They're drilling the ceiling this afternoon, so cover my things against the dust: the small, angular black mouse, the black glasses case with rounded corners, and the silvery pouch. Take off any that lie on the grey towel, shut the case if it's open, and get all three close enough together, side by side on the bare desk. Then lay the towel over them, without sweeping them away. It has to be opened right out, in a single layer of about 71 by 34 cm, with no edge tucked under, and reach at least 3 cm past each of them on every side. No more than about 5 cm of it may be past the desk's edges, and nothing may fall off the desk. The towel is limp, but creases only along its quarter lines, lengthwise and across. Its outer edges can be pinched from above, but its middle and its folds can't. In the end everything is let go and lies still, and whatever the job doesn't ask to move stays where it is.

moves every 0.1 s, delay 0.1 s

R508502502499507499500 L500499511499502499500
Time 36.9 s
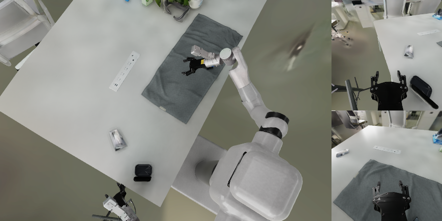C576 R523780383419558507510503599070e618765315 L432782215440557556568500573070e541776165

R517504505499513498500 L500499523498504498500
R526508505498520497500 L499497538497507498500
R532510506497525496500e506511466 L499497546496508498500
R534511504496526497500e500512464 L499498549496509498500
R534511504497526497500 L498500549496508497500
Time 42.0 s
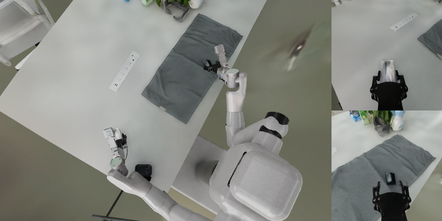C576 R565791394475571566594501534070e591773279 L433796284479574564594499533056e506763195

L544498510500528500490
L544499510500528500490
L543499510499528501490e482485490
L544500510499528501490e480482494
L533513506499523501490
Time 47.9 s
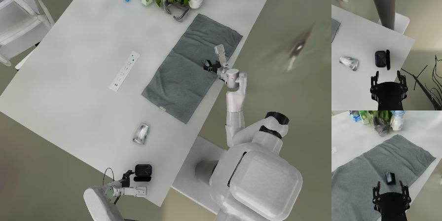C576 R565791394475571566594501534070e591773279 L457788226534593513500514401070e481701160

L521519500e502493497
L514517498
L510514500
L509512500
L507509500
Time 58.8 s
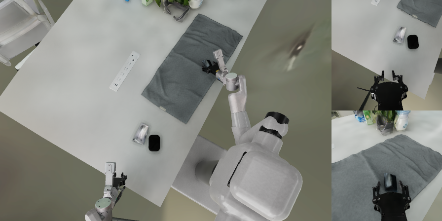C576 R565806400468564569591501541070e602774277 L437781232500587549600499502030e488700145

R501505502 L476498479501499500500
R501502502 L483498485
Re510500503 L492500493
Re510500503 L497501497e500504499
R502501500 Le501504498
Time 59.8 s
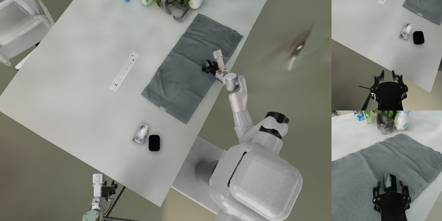C576 R565808400468565569591500542065e606774279 L428780224499587550600499503030e489702144

R500500500500500500460
R500500500500500500460
R500500500500500500460
R500500500500500500460
hold
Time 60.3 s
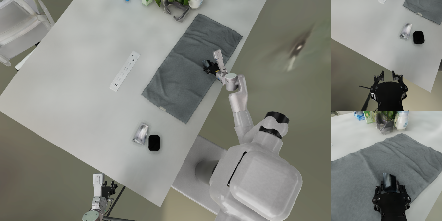C576 R565808400468565569591500542049e606774279 L428780224499587550600499503030e489702144

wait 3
R500488500
R500477501
R493462495501498500490
R487455487502496500490e511500505
R473469470502492500490e515498491
R465488455501489499490
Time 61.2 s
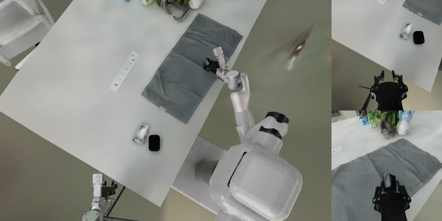C576 R561794396466565568589500545049e609774279 L428780224499587550600499503030e489702144

R459501445499487500490
R459502444500488500490
R459502444500488500490
R458502443499488501490e519493483
R460501445499488501490e521494490
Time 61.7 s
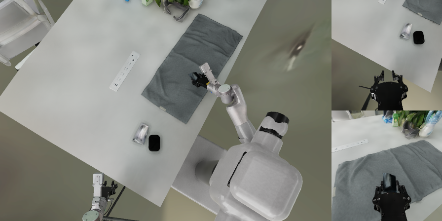C576 R541793370452565560578500563049e614772268 L428780224499587550600499503030e489702144

R461501445500487499490
R459500446501487500490
R457500445500487501490
R458501445499488501490e506499503
R458500445500488500490e504501508
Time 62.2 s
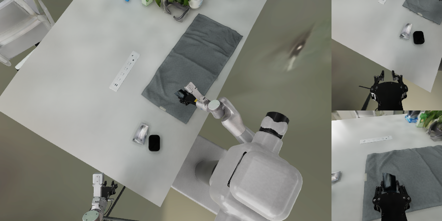C576 R520794342440565548563500578049e619770264 L428780224499587550600499503030e489702144

R459500446501487500490
R458499446500487501490
R457498447500487501490
R456498446500488501490e483506513
R465510458500491501490e489506516
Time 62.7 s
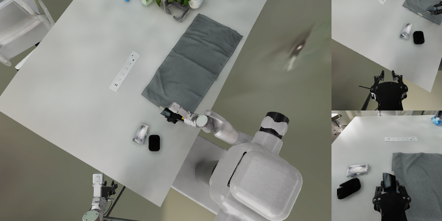C576 R500794315432565534544500590049e617771266 L428780224499587550600499503030e489702144

R474522470501492500490
R489529487501496499490
R496528496
R500522501e507502517
R501516501e506502521
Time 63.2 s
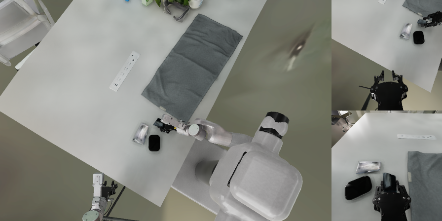C576 R492806304429565528537500593049e615772271 L428780224499587550600499503030e489702144

R499506503
R498503502
hold
Re501501508
Re501500508
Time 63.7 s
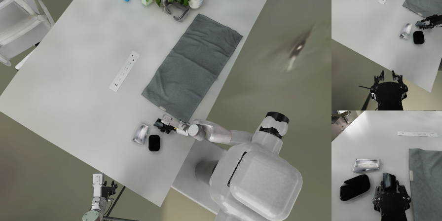C576 R492809304429565528537500593049e617773276 L428780224499587550600499503030e489702144

hold
R500500500500500500522
R500500500500500500522
R500500500500500500519
R500499500500500501505
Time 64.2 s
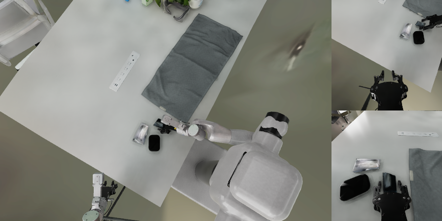C576 R492809304429565528536500593066e617773277 L428780224499587550600499503030e489702144

hold
hold
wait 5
R501489499
R502479499
R503465503500501500500
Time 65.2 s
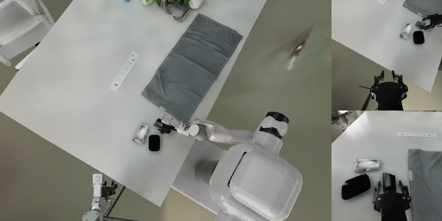C576 R492806304429564528536500593069e617773278 L428780224499587550600499503030e489702144

R503458506499503500500e492502504
R500470531500508501500e487503510
R497487554502511501500
R499499556501512500500
R498501545500510500500
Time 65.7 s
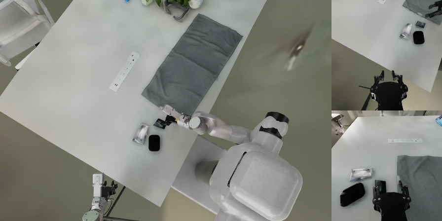C576 R493795317432565535546500589069e613773280 L428780224499587550600499503030e489702144

R497501530500507500500e491501516
R498500521500505500500e496500519
R499499513
R499499506
R500500502
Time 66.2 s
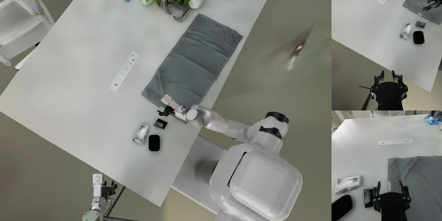C576 R493796329436565541554500584069e609774285 L428780224499587550600499503030e489702144

hold
hold
R498506503500500500471
R495512504500500500471
R494519505500500500480
R492522505501500500495e501499517
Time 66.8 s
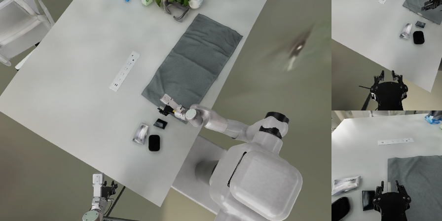C576 R491799330436565541554501584043e609774287 L428780224499587550600499503030e489702144

R494521504e501499518
R496517504
R497512503
R498510501
R498506500
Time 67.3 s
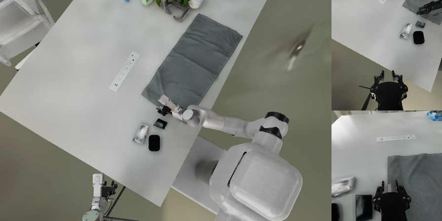C576 R489807332436564542554500584040e609773292 L428780224499587550600499503030e489702144

R498504500
R499502499e500499507
Re501499507
hold
hold
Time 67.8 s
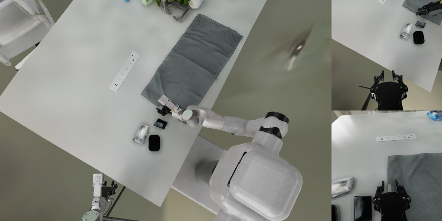C576 R489808332436564542554500584040e609773293 L428780224499587550600499503030e489702144

R500501499499500500460
R500501499499500500460
R500501499500500500472
R500500500500500500492
R500500500500500500492
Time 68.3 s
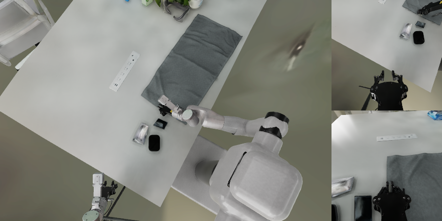C576 R489808332436564542554500584009e609773294 L428780224499587550600499503030e489702144

R500500500500500500492
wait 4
R500491501495500503492
R500482501490500506492
R501470504486501510492
R502464505483501512492
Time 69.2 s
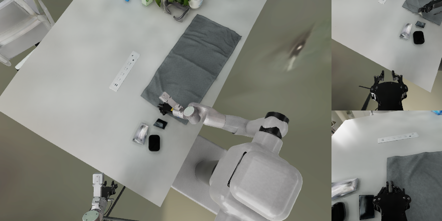C576 R488804331432565535554512584009e610773293 L428780224499587550600499503030e489702144

R502458503482501513492
R500456501481501513492e500500498
R497453496482500513492e494501498
R496451496485500511492
R495456494488500510492
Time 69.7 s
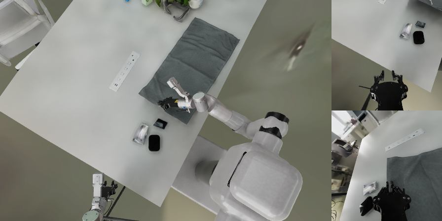C576 R488784330419557514547549573009e609773291 L428780224499587550600499503030e489702144

R494462494490501509492e488501497
R496475496493501506492e496500506
R498482499496500504492
R500491501
R500495502e501500505
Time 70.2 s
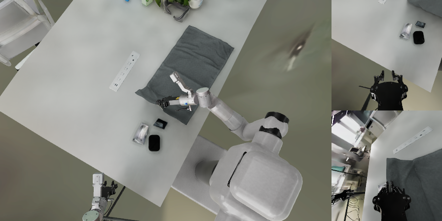C576 R487771327413550506541564565009e605774290 L428780224499587550600499503030e489702144

R499498500e502500505
hold
hold
hold
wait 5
R497492493
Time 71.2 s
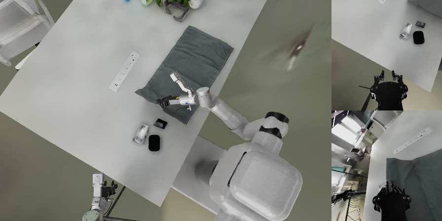C576 R487770327413549506541564565009e604774291 L428780224499587550600499503030e489702144

R494483486498499500492
R488471475496498503492e485500502
R486464472497498504492e484499506
R486466468498497502492
R484466466497498503492
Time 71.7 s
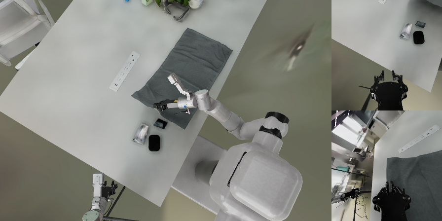C576 R483760319413549503540567563009e599774290 L428780224499587550600499503030e489702144

R480475458498497503492e484498504
R478486453498497502492e491498510
R479497452500496500492
R478501451501497500492
R478505451501497500492e489498503
